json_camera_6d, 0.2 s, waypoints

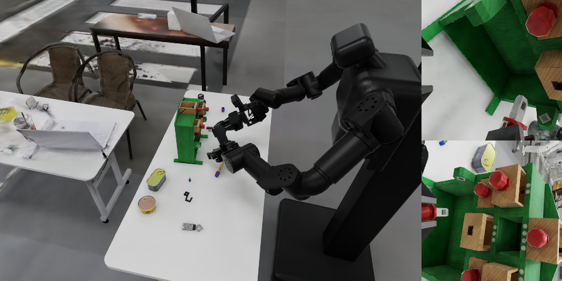R 32 -55 1333, -88 38 28, -7 -69 72, 19. L 8 63 1351, -46 5 88, 80 -42 44, 33. Camera 1042, 0 -73 -69
{"right": {"position": [0.032, -0.055, 1.333], "rotation": [-0.466, -0.614, -0.637, -0.071, -0.692, 0.718], "gripper": 0.019}, "left": {"position": [0.008, 0.063, 1.351], "rotation": [-0.390, -0.908, -0.156, 0.795, -0.417, 0.440], "gripper": 0.033}}

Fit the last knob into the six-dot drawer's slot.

{"right": {"position": [0.022, -0.067, 1.333], "rotation": [-0.469, -0.651, -0.597, 0.036, -0.690, 0.723], "gripper": 0.000}, "left": {"position": [0.009, 0.064, 1.351], "rotation": [-0.394, -0.905, -0.159, 0.794, -0.422, 0.437], "gripper": 0.034}}
